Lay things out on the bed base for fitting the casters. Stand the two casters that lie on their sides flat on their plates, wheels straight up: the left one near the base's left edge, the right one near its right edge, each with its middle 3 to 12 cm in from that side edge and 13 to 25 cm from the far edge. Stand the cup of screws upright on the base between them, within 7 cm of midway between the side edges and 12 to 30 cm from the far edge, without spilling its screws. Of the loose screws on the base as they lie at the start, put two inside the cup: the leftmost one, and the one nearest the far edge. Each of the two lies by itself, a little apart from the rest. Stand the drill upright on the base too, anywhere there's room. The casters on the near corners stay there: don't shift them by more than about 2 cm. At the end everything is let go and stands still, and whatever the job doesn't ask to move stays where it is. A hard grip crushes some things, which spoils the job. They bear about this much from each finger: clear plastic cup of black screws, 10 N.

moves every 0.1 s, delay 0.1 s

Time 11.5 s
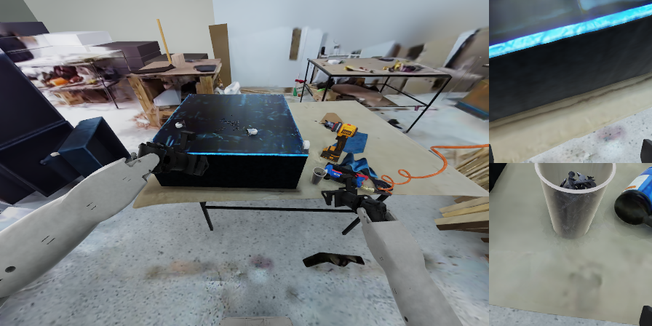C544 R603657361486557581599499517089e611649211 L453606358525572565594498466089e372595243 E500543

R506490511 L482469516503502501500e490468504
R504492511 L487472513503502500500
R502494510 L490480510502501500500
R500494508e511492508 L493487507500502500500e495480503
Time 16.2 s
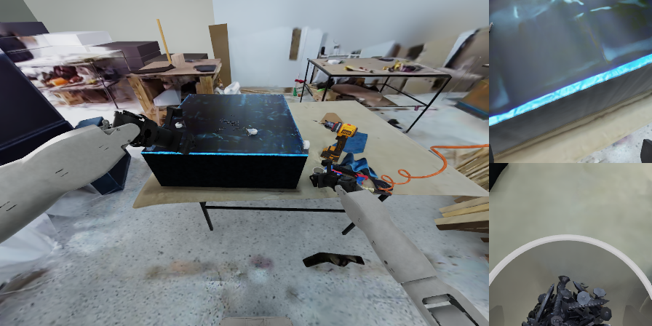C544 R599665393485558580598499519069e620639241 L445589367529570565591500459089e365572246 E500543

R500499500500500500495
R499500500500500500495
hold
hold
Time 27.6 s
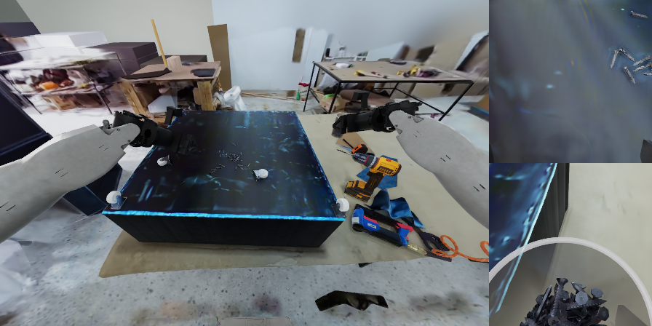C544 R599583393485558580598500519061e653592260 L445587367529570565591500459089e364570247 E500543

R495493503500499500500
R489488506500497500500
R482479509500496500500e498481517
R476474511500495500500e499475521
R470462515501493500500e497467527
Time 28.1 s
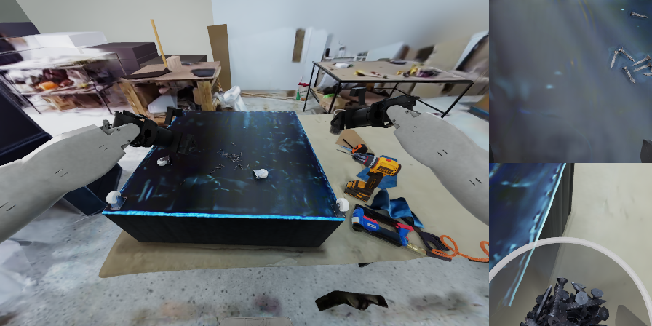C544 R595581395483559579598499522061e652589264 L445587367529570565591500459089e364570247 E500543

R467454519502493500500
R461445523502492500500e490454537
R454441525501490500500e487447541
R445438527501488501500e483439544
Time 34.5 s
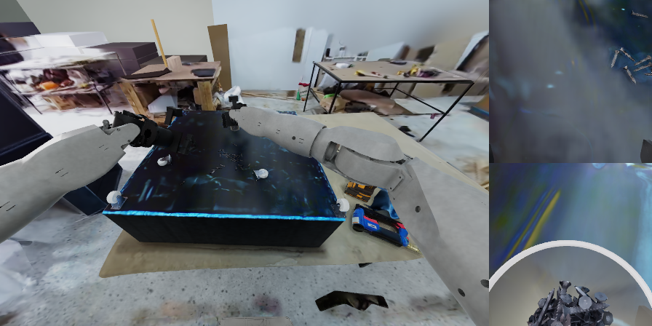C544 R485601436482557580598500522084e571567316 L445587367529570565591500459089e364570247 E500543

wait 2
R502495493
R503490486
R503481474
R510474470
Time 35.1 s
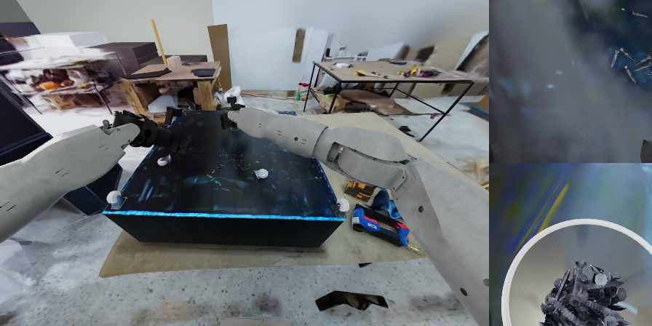C544 R483600431482558580597499523084e575567315 L445587367529570565591500459089e364570247 E500543

R514474469500498501494
R514476471500497501494
R516478471500497500488
R510486482501498500488
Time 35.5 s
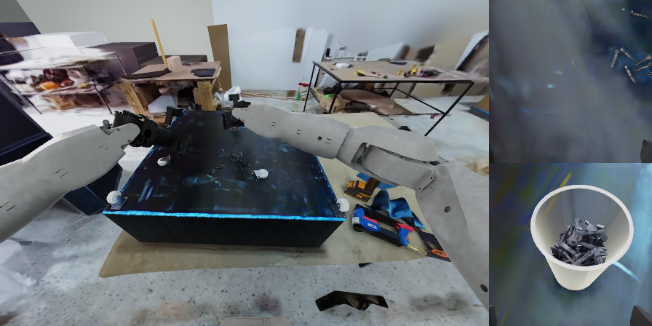C544 R487593418479558579597500526076e588566314 L445587367529570565591500459089e364570247 E500543

R512492482501492501492
R519495476500487501500
R518495477500488500500
R528496482501490499500
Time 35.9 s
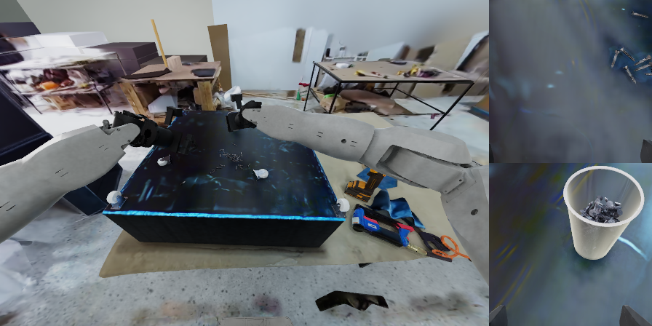C544 R488590408468558575592502538066e599565312 L445587367529570565591500459089e364570247 E500543

R525497477501485500500
R516497479500488500500
R522497483501490499500e531501485
R523497478501486500500e535500481
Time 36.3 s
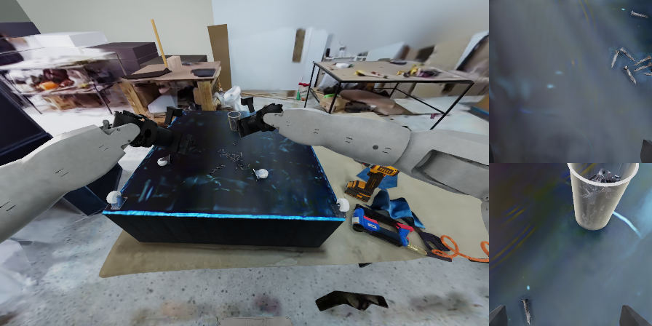C544 R499590400455557569584500555066e616563306 L445587367529570565591500459089e364570247 E500543

R514498478500489501500
R522500483501491500500
R523502478501486499500
R516501479500489500500
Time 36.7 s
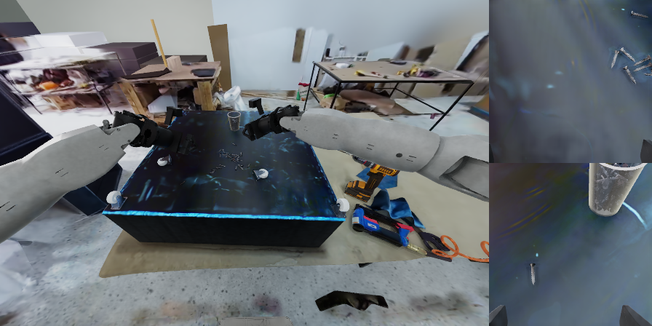C544 R503589393445556562574500567066e625563301 L445587367529570565591500459089e364570247 E500543

R521498485501492500500
R520498481501488500500
R518498475501486500500
R521501479501488500500
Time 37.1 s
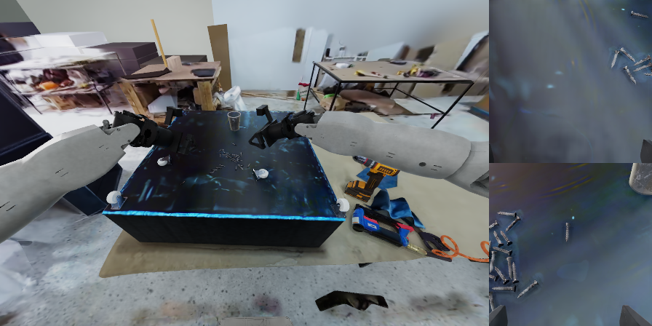C544 R509592380432557546557501582066e636561293 L445587367529570565591500459089e364570247 E500543

R521502480501488500500
R520503479501487500500e519504481
R519501478501487501500e518506481
R519505478501488501500
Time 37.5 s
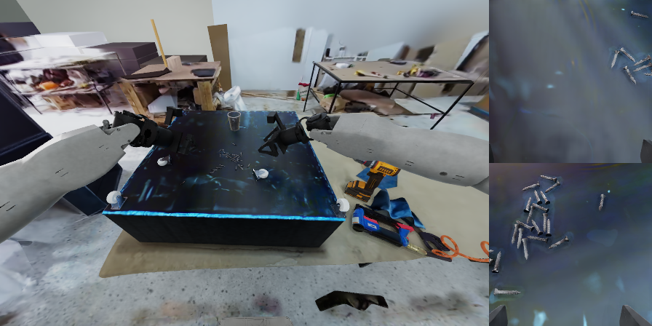C544 R516593371424557532539500592066e643560287 L445587367529570565591500459089e364570247 E500543

R519509477500487500500
R519508477500487500500
R518504479501488501500
R516503481501489501500e510506486
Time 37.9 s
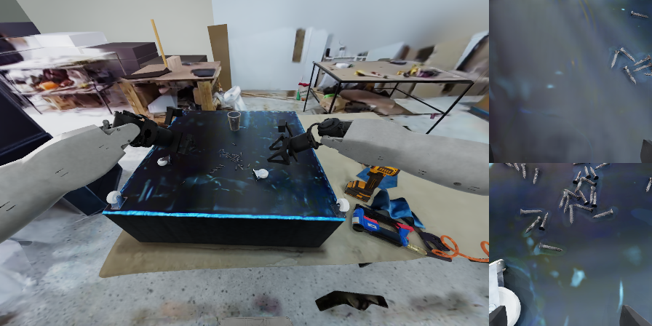C544 R523598361419556516521501598066e649561281 L445587367529570565591500459089e364570247 E500543

R512501487501492500500e507508490
R509503489501494500500
R508505488500494500500
R507502490500495501500
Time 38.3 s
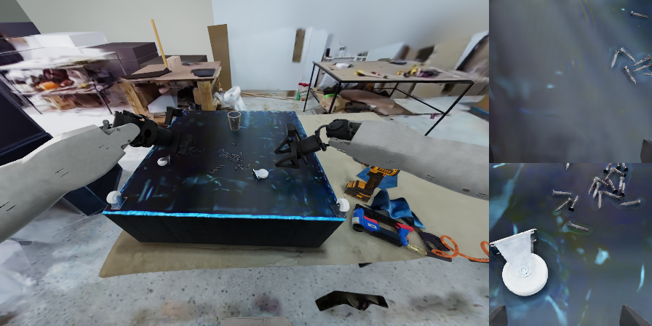C544 R528598355418556508509500600066e652563277 L445587367529570565591500459089e364570247 E500543

R506501493501496500500
R506501494501496500500
R503499496
R503499497500498500500
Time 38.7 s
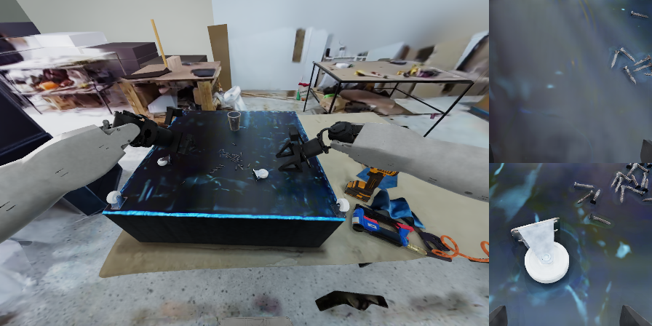C544 R529600352417556503503500600066e653563276 L445587367529570565591500459089e364570247 E500543

R504499496500498500500
R505500495501497500500e502505496
R505500496e502505496
R502502497
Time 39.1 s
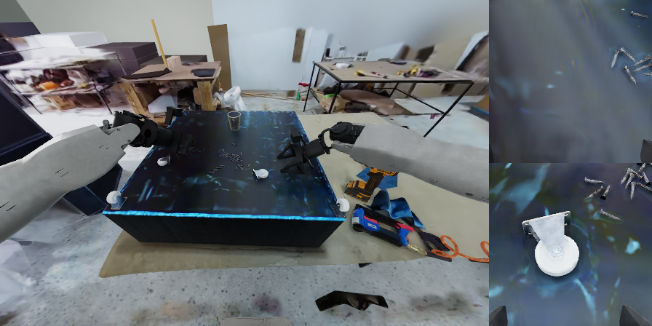C544 R531600350417556500499499600066e653563275 L445587367529570565591500459089e364570247 E500543

R501501498
R500497500
R500497500
R500497500
R501498500
R501498501
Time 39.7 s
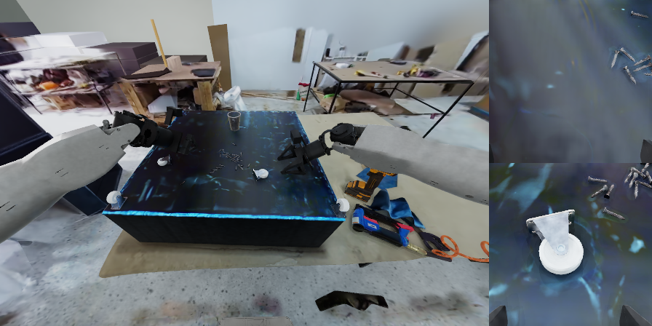C544 R531601350417556499499500600066e654564274 L445587367529570565591500459089e364570247 E500543

R500498501
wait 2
R493502499
R486505498
R478509497
R470513495
R471516495
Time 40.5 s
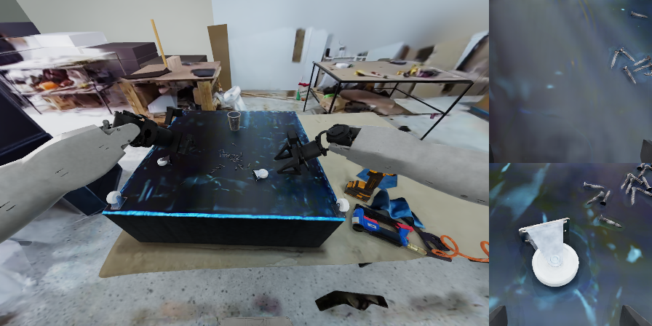C544 R528601350417556501500498600066e653565276 L445587367529570565591500459089e364570247 E500543

R474516496
R482512498
R486509499e491510507
R491507500e493509505
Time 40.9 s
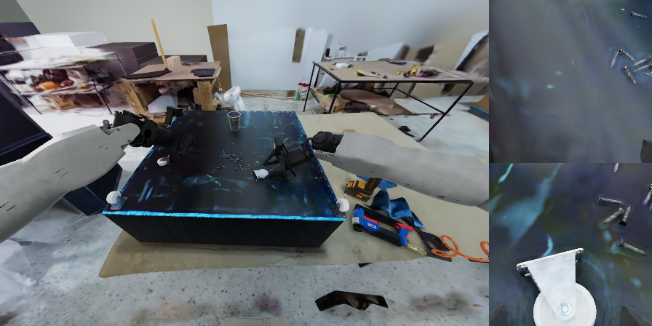C544 R517607348417555499498499600066e647568281 L445587367529570565591500459089e364570247 E500543

R492508499
R495504500499500500494
R498501501499500500494
R499500500500500500488
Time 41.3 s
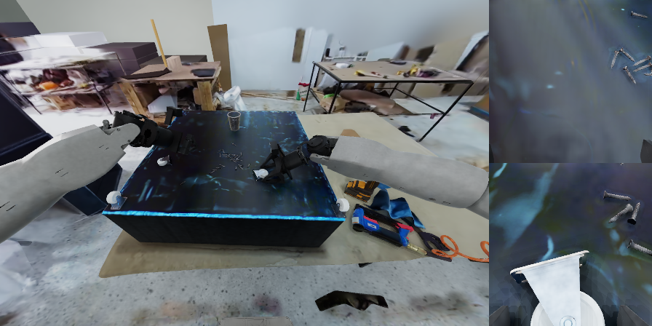C544 R515610348417556499498500600061e646571282 L445587367529570565591500459089e364570247 E500543

R500500500500500500488
R500499500500500500488
R500499501500500500488
R500499500500500500488
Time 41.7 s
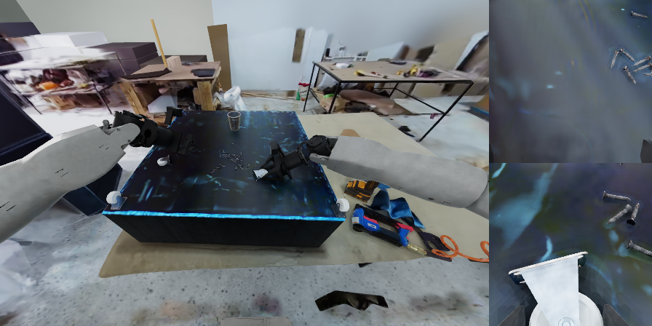C544 R515610348417556499498500600045e645571282 L445587367529570565591500459089e364570247 E500543

R500499500500500500488
R500499500500500500488
R500499500500500500488
R500499500500500500504
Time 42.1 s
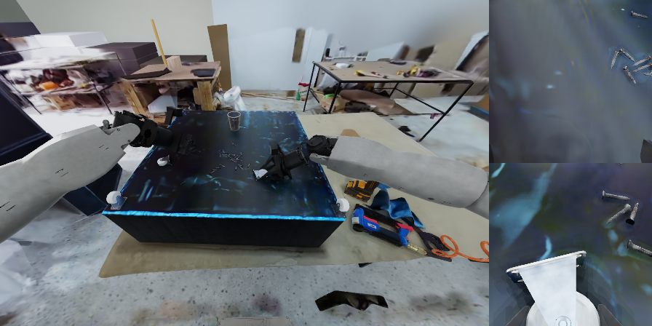C544 R515610348417556499498500600038e645571282 L445587367529570565591500459089e364570247 E500543

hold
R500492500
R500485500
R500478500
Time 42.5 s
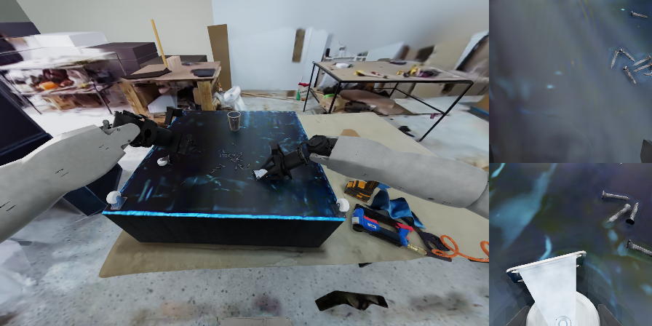C544 R515610348417556499499500600038e645571282 L445587367529570565591500459089e364570247 E500543

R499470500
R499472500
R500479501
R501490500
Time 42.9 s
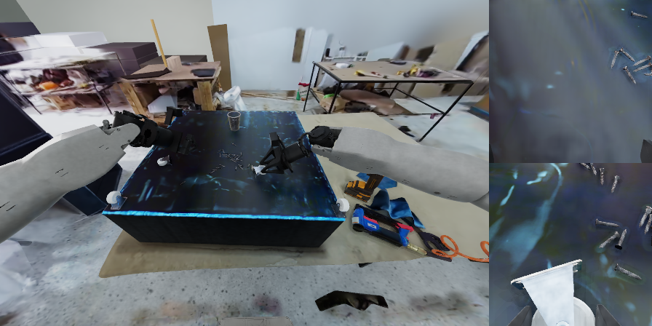C544 R514602348417556499498499600037e645568283 L445587367529570565591500459089e364570247 E500543

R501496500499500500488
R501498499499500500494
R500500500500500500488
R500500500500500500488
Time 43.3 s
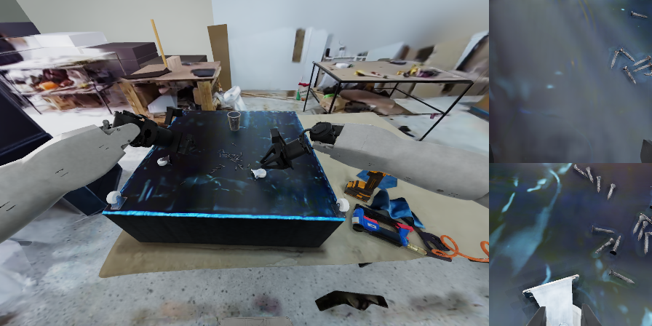C544 R514599349417556499498498600019e646567283 L445587367529570565591500459089e364570247 E500543

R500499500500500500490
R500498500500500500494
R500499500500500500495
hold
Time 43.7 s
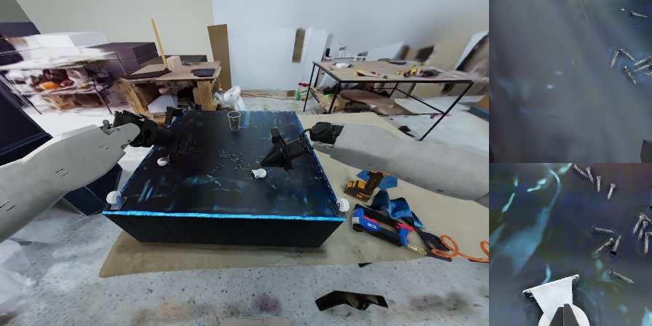C544 R514599349417556499498498600000e646567283 L445587367529570565591500459089e364570247 E500543

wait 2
R500499500500500500540
R500499500500500500540
R500499500500500500540
R500498500500500500532
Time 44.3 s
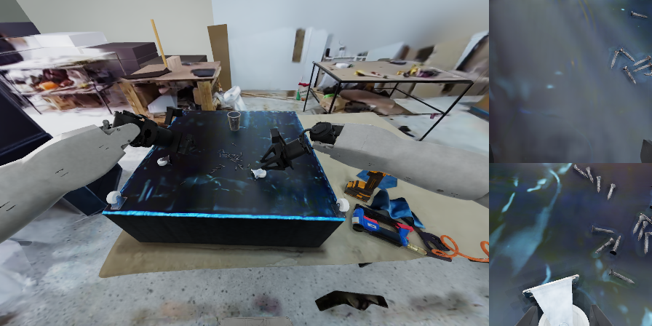C544 R514599349417556499498498600037e646567283 L445587367529570565591500459089e364570247 E500543

R500499500500500500519
R500499500500500500507
hold
hold
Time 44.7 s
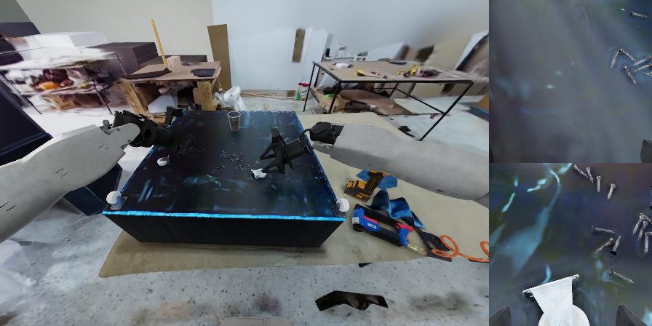C544 R514599349417556499498498600061e645567283 L445587367529570565591500459089e364570247 E500543

hold
R499506500
R498512500
R497519500499500500500
R497524500
R497520500
R497514499
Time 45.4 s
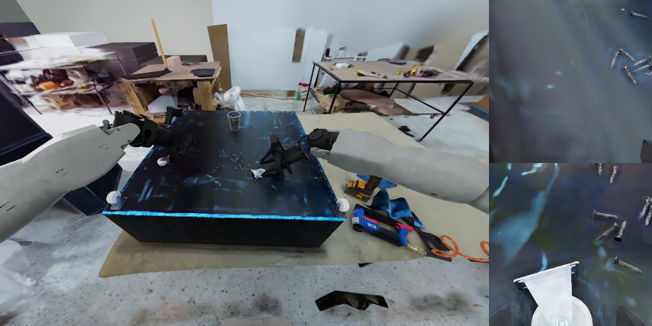C544 R514606349417556499499499600061e645570283 L445587367529570565591500459089e364570247 E500543

R499509500
R499508500
R499505500499500501494
R500502501499500501494e499505499
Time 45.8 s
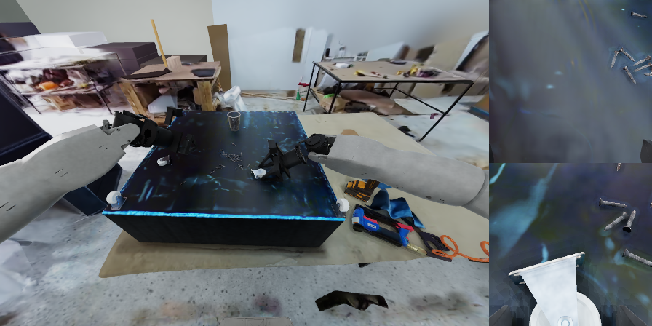C544 R513610349417556499498499600060e644572283 L445587367529570565591500459089e364570247 E500543

R500501500500500500488
R499502499500500500488
R500500500500500500488
R500500501500501499488
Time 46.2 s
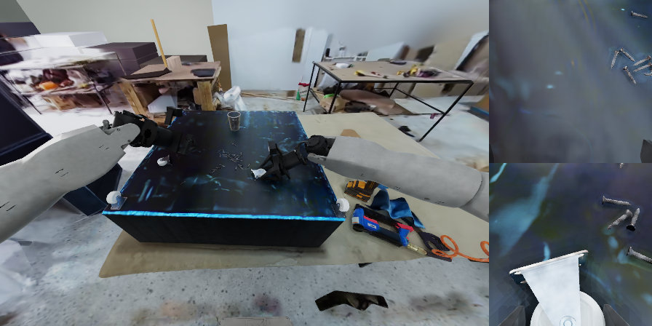C544 R513611349417555498498500600043e644573283 L445587367529570565591500459089e364570247 E500543

R500499500500500500488
R500499500500500500488
R500499500500500500494
R500500500500500500494
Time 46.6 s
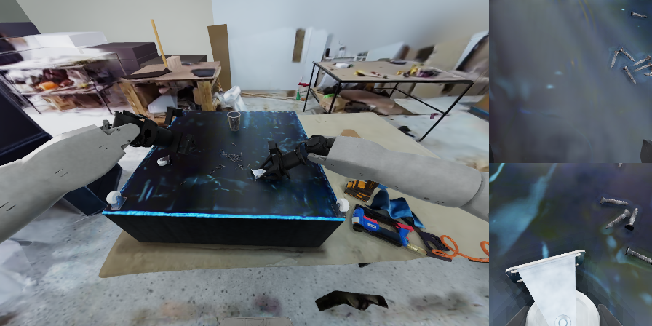C544 R513611349417555498498500600039e644573283 L445587367529570565591500459089e364570247 E500543

R500493500500500500494
R500486500500500500504
R500478500
R500471500
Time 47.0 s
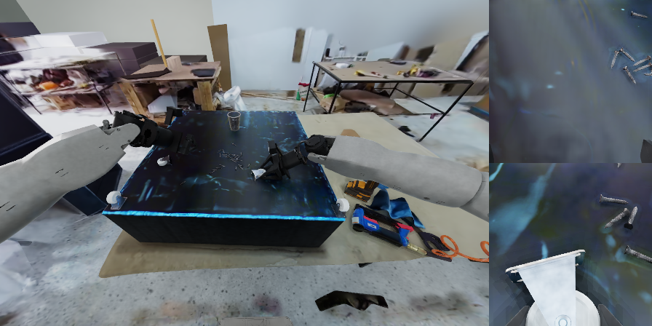C544 R513610349417556499499501600039e644572283 L445587367529570565591500459089e364570247 E500543

R499471500
R499477500
R501488499
R501493499
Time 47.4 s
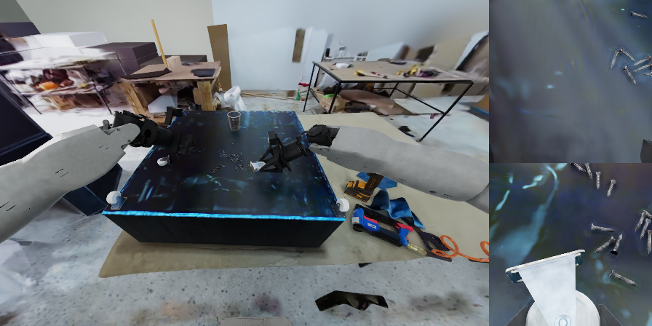C544 R512601350417556499499499600039e644569284 L445587367529570565591500459089e364570247 E500543

R500497498
R500497498
R500497498
R500497499
R500497499
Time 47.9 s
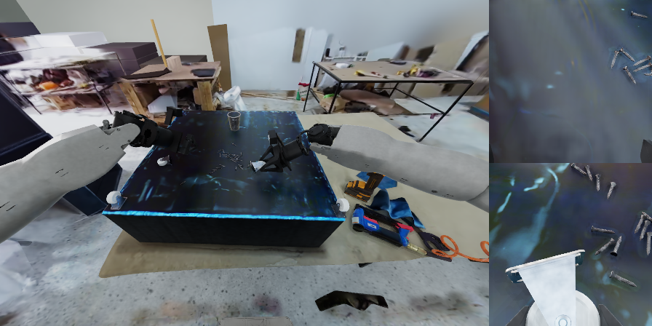C544 R513601349417556499499499600039e644569284 L445587367529570565591500459089e364570247 E500543

R500498500
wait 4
R504498506502500497500
R507497511503499494500
R511494522506498490500
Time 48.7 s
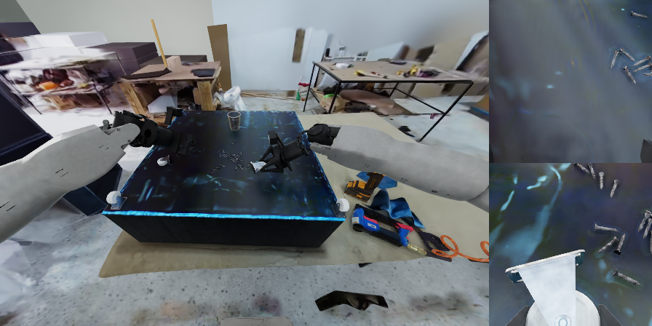C544 R514601349418558498498500600039e644568284 L445587367529570565591500459089e364570247 E500543

R514490530508498488500
R514487534509498486500
R515488534509498486500
R510488527507498490500
